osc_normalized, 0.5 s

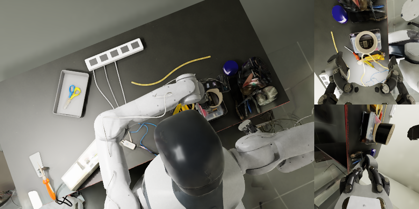R 126 -334 95, 80 25 -54, 51 17 84, 0. L 285 -227 185, -8 -41 -91, -98 18 0, 116. Camera 48 104 1800, 18 -7 -98, -39 -92 0

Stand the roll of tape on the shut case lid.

[0.000, 0.000, 0.000, 0.000, 0.000, 0.000, 1.00, 0.000, 0.003, 0.012, -0.006, 0.001, 0.001, -0.92]
